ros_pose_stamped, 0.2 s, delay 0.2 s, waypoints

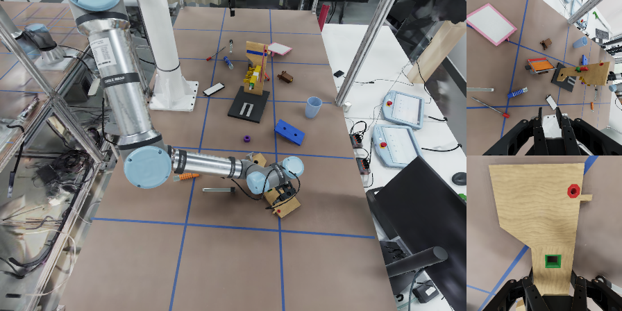R 524 -594 18, -24 28 -93, -80 -60 3, 71. L 328 323 345, 9 -45 -89, 17 -87 46, 33. Camera 414 -1141 1008, -3 58 -82, 100 6 0
right_pose: {position: {x: 0.5237, y: -0.5943, z: 0.0179}, orientation: {x: -0.876, y: 0.443, z: 0.176, w: 0.073}}
right_gripper: {position: 0.0714}
left_pose: {position: {x: 0.3282, y: 0.3231, z: 0.3446}, orientation: {x: 0.967, y: 0.092, z: 0.023, w: 0.235}}
left_gripper: {position: 0.0329}

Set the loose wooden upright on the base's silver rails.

right_pose: {position: {x: 0.5233, y: -0.5944, z: 0.0580}, orientation: {x: -0.873, y: 0.447, z: 0.179, w: 0.072}}
right_gripper: {position: 0.0308}
left_pose: {position: {x: 0.3283, y: 0.3230, z: 0.3447}, orientation: {x: 0.968, y: 0.087, z: 0.025, w: 0.236}}
left_gripper: {position: 0.0328}
